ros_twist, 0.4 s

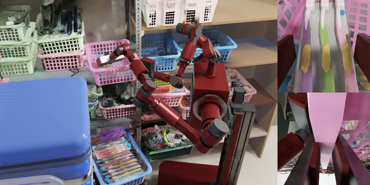R 460 -57 1123, 91 -42 0, -1 0 -100, 11. L 649 -165 1073, 46 -60 -65, -79 -61 1, 56. Camera 191 1491 2012, 12 -82 -56, -99 -14 0

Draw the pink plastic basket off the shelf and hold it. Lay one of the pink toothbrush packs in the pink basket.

right_twist: {linear: {x: 0.000, y: 0.000, z: 0.000}, angular: {x: 0.00, y: 0.00, z: 0.00}}
right_gripper: {position: 0.000}
left_twist: {linear: {x: 0.002, y: -0.007, z: -0.041}, angular: {x: 0.03, y: 0.02, z: 0.01}}
left_gripper: {position: 0.070}
